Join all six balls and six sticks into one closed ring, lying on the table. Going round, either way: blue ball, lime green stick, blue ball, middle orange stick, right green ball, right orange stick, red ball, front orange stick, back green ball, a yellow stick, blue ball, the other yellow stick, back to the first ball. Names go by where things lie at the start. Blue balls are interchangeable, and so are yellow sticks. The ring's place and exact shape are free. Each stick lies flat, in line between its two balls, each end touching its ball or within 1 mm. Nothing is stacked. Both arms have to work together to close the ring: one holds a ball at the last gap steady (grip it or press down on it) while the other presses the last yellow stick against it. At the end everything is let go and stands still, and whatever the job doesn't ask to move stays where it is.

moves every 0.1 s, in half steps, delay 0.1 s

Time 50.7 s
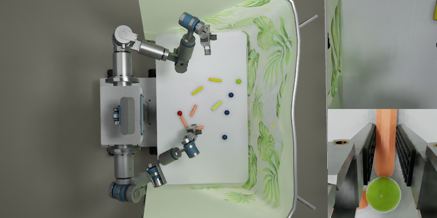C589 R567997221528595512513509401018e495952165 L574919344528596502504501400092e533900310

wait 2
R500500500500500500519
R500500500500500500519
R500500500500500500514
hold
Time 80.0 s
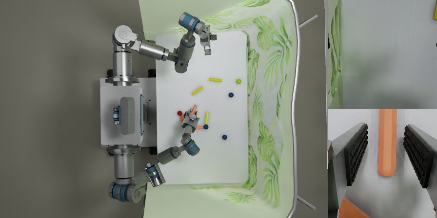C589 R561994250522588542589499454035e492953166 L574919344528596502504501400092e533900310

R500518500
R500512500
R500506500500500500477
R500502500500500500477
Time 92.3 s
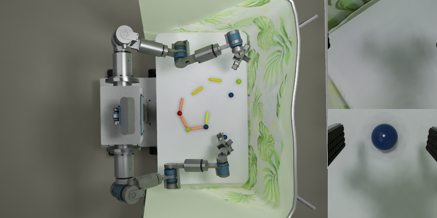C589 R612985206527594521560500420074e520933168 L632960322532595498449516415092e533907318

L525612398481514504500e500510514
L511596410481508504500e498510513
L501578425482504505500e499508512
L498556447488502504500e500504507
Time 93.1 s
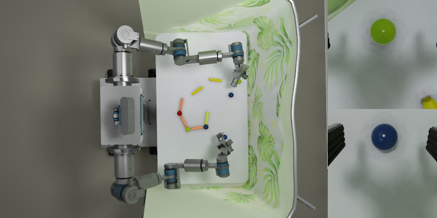C589 R612985206527594521560500420074e520933168 L635985299528594480443499418092e532910322

hold
hold
L504512498502500501460
L508522496500500500460
L508524496500500500467
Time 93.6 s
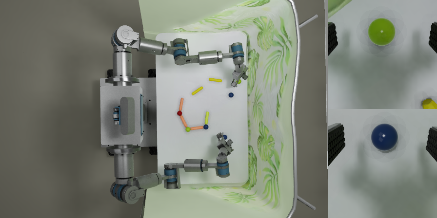C589 R612985206527594521560500420074e520933168 L635988299527594480442499418063e533909322

L507526497500500500487
L504528498
L503528499
L501514498
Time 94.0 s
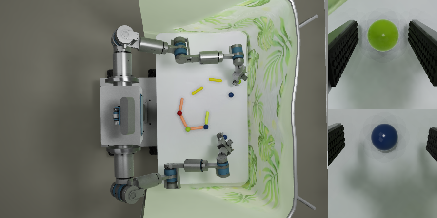C589 R612985206527594521560500420074e520933168 L636993298527594480442500419048e534909324

L500514500
L500520500
L500516500
L500512500
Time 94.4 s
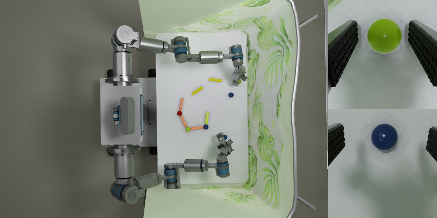C589 R612985206527594521560500420074e520933168 L636996298528594480442500419048e534909325

L500506500500498500476
L500500500500498500476
L500500500500500500485
L500500500500500500492
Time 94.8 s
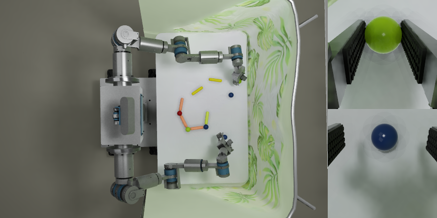C589 R612985206527594521560500420074e520933168 L636997298528594480443500418033e534909325

L500500500500500500492
L500500500500500500492
L500478500
L501456498
L501444498
L500440500
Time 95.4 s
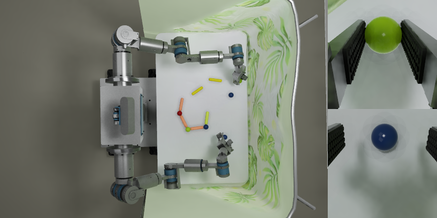C589 R612985206527594521560500420074e520933168 L636992299528594480443499418033e534908324

L500464500
L501490498
hold
hold
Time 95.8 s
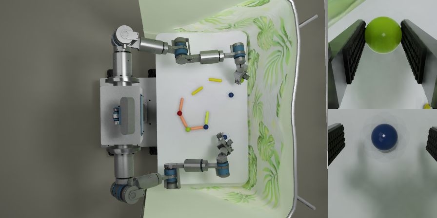C589 R612985206527594521560500420074e520933168 L637985299528594480443499418033e534907323

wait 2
Le500502500
L497500501503504499490e498502499
L494500501503508499490e498504499
L494500501506512499490e498504499
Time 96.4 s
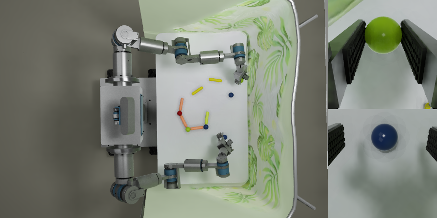C589 R612985206527594521560500420074e520933168 L636985299528594481441501419033e534908323

L492500502507516497490e497506498
L489500502508520498490e496508495
L487502501510522500490e498506496
L484500501511526498490e495510497
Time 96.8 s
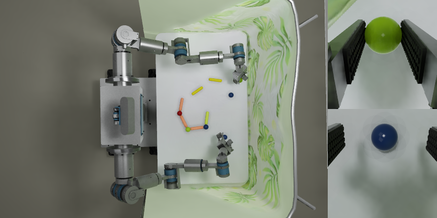C589 R612985206527594521560500420074e520933168 L634985299526595482431506428033e533909322

L483498500512530496490e492514494
L481500499512532496490e493512493
L480500498514536497490e493510495
L478500497514538497490e495510497
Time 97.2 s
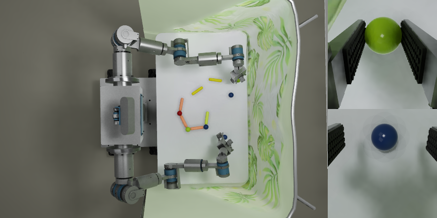C589 R612985206527594521560500420074e520933168 L630985299525596485415514448033e532911321

L476498496516540499490e493510495
L475500495516544499490e493512495
L473498493516548499490e492514494
L470498491516548499490e490516493
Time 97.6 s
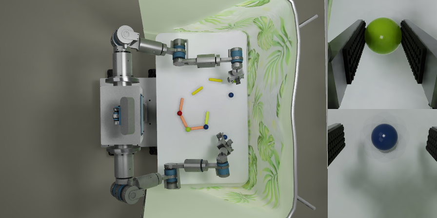C589 R612985206527594521560500420074e520933168 L625985298522597488404519481033e530914320

L468498487518550498490e489518492
L465498488518554498490e489518492
L463498487517556500490e489516495
L461498483516556501490e489516495
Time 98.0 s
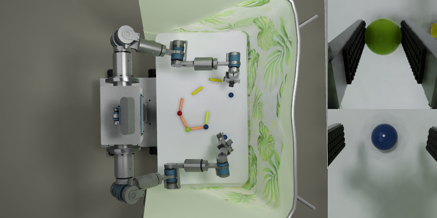C589 R612985206527594521560500420074e520933168 L619984296520598493404521517033e529917319

L459498481516558501490e489516495
L457498482518560503490e487518494
L455498481518562503490e487518494
L453498480518564503490e486520495
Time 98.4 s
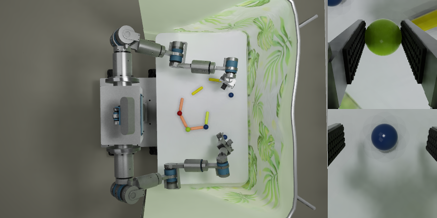C589 R612985206527594521560500420074e520933168 L609983292516599498425514564033e526920317

L449502479517564504490e485520494
L447502478517564504490e485520494
L446500477517566504490e486518495
L443502477515566506490e486518495
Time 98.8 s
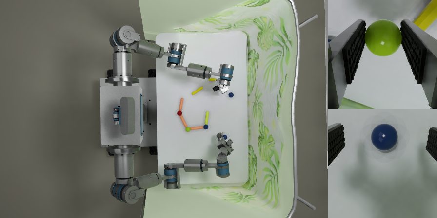C589 R612985206527594521560500420074e520933168 L599983288513599503464502593033e523924316

L442502479516566509490e486516495
L440504481516566509490e488514496
L440504481516564509490e488516496
L439504482515564510490e486516495
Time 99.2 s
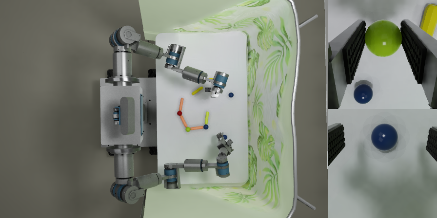C589 R612985206527594521560500420074e520933168 L586984284510599509513490599033e521927315

L440502485515564510490e486514495
L439504487514562512490e487516498
L440506488514560512490e487514498
L442504489512560511490e487514498
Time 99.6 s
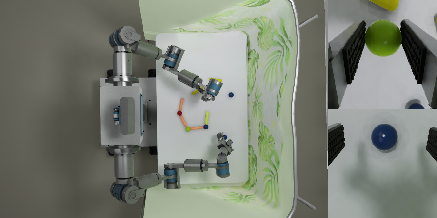C589 R612985206527594521560500420074e520933168 L574984281508599515557483580033e518930314

L441504491511558512490e487514498
L441506493513556514490e488512499
L445504496514554512490e490512498
L448504498511550512490e488512499
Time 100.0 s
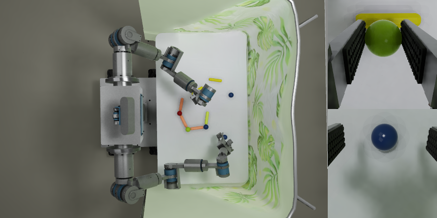C589 R612985206527594521560500420074e520933168 L563985279506598521586484548033e516933314

L450504499511546512490e488510499
L453504501511544512490e491510499
L456502501509542511490e491508499
L460502501508538510490e492508502
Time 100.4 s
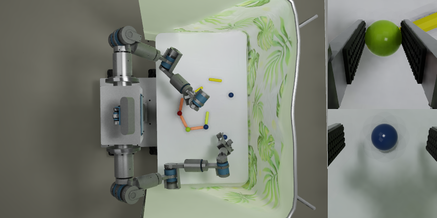C589 R612985206527594521560500420074e520933168 L553986279505596526598490516033e514934314

L464502502508534510490e493508500
L467502502508530510490e494506498
L472502502507526507490e494506498
L476502503505522506490e494506501
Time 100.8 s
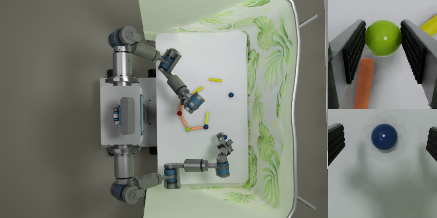C589 R612985206527594521560500420074e520933168 L547986280505595529600496494033e512936314

L481502504504518505490e497504501
L486502503504514505490e497502501
L492502502502508504490e498502499
L496500499e500500500
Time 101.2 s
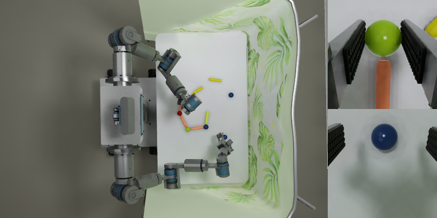C589 R612985206527594521560500420074e520933168 L544986280505595531599499484033e512936314

hold
hold
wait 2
L501510503
L503518502
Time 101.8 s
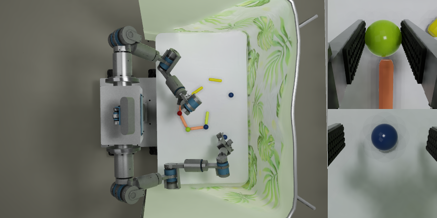C589 R612985206527594521560500420074e520933168 L543986280505595531599500483033e511937314

L503520502
L503518502
L502516501
L503514499e509498511
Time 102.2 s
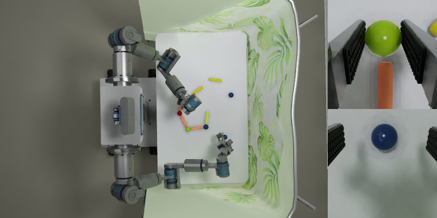C589 R612985206527594521560500420074e520933168 L544990280505595531599500483033e511937315

L503514499e511496512
L503510502
L503510502
L502510501
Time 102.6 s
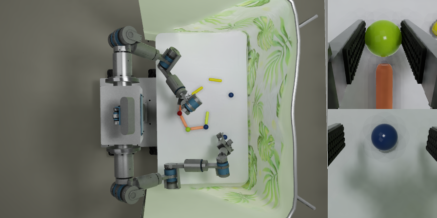C589 R612985206527594521560500420074e520933168 L545993280505595531599500483033e512937316

L500506500
L500506500
L500508500
L500508500e509496511
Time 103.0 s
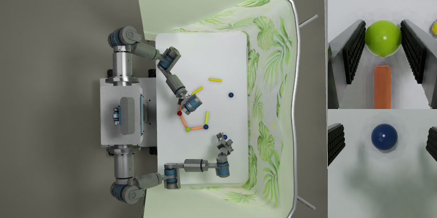C589 R612985206527594521560500420074e520933168 L545994280505595531599500483033e512937317

L500506500e512494511
L502504501
L500504500
L500506500
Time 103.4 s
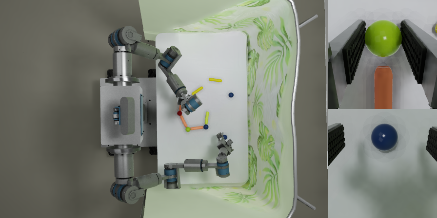C589 R612985206527594521560500420074e520933168 L545995280505595531599501483033e513937318

L500506500
L500504500
L500504500
L498502499
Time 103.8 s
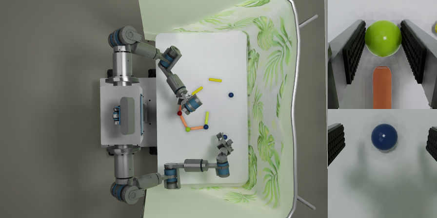C589 R612985206527594521560500420074e520933168 L545996280505595531599500483033e513937318

L498502496e509494504
L499502494e511492505
L501500496
L498500496
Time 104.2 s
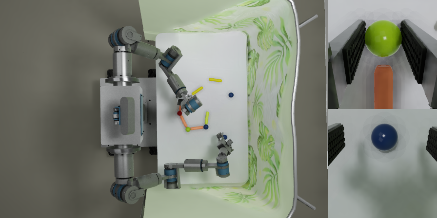C589 R612985206527594521560500420074e520933168 L545997280505595531599501483033e514937318

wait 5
L501500498
L501500496
L499500494
L501500496
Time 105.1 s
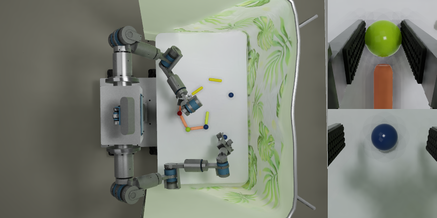C589 R612985206527594521560500420074e520933168 L544997279505595531599501483033e514936318

L501500496
hold
L498500496
L499500494
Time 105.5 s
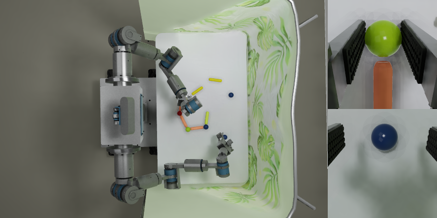C589 R612985206527594521560500420074e520933168 L544997278505595531599501483033e514936317

L501500496e510492502
Le511494505
hold
hold
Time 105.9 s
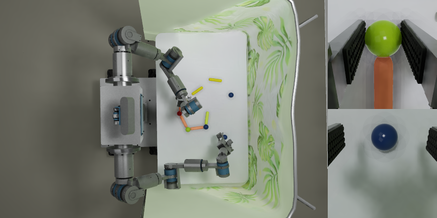C589 R612985206527594521560500420074e520933168 L544997277505595531599501483033e515935317

hold
hold
hold
L498500499
L499500497
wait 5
L499500497
hold
hold
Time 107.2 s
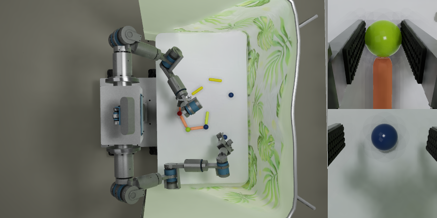C589 R612985206527594521560500420074e520933168 L544997277505595531599501483033e515935317

hold
hold
hold
L501500498
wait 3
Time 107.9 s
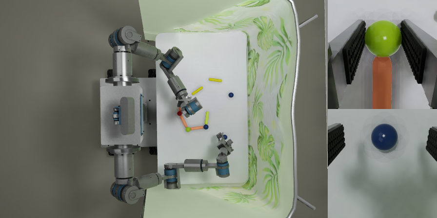C589 R612985206527594521560500420074e520933168 L544997277505595531599501483033e515935317

hold
L500500500500500500521
L500500500500500500521
L500500500500500500516
hold
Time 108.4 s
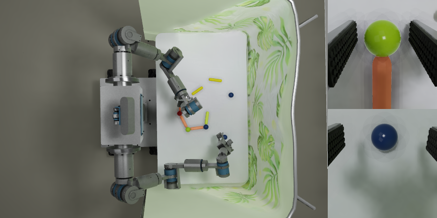C589 R612985206527594521560500420074e520933168 L544997277505595531599501483051e515935317

hold
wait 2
L500478500
L500456500
L500442500500500500523
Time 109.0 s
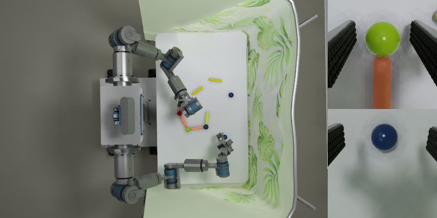C589 R612985206527594521560500420074e520933168 L544993277505595531599501483051e516933316

L500438500500500500523
L501464498500500500516
L501490498
hold
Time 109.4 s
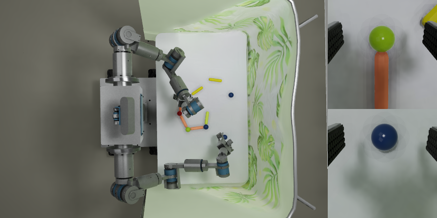C589 R612985206527594521560500420074e520933168 L544985277505595531599501483073e519930315

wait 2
L502502501e499502502
L507502500497506501500e499504504
L513502502496512502500e499504509
L520502502495518504500e499504512
L527504504495522504500e498506513
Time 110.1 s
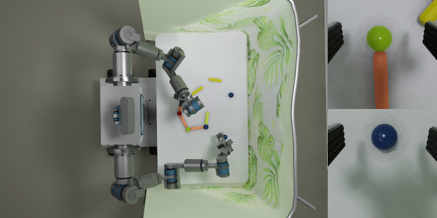C589 R612985206527594521560500420074e520933168 L547985277506596528597502474073e518931316

L531504504494524505500e499506516
L536504508492528504500e499508519
L541502511493530503500e498510520
L542502512493532503500e498508520
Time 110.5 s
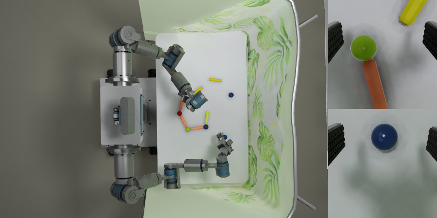C589 R612985206527594521560500420074e520933168 L554986278508597522589503454073e518933320

L544502514494532501500e498508520
L545500519496532499500e497508522
L544500521496530499500e497508522
L543500522497528501500e496508519
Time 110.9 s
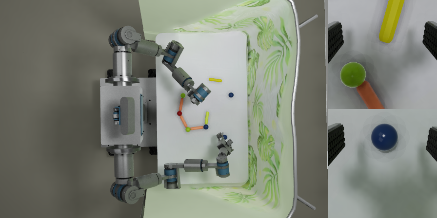C589 R612985206527594521560500420074e520933168 L563986281512598516574502433073e518934324

L538500522498526499500e496506517
L534498521499522497500e496506517
L528498519499518497500e497506515
L520498516499512497500e498504510
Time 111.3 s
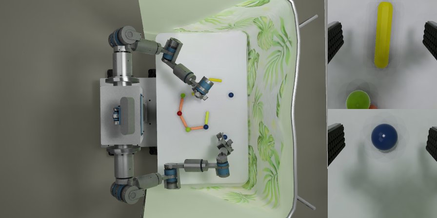C589 R612985206527594521560500420074e520933168 L571985285516598513561500421073e517935327

L510500510500506500500e498502506
L505500503e502500501
hold
hold
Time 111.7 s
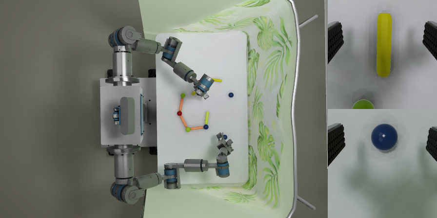C589 R612985206527594521560500420074e520933168 L572985287516598512559500419073e517936328

hold
hold
L493508495500502500461
L485516490500502500461
L480518486500502500472
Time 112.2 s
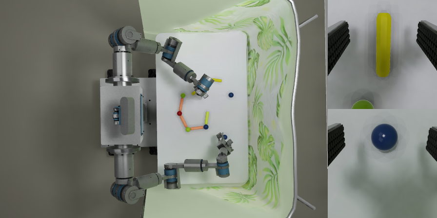C589 R612985206527594521560500420074e520933168 L571987286516598512559500419043e516936328

L482518487500502500492
L485516490
L490520493
L492524494
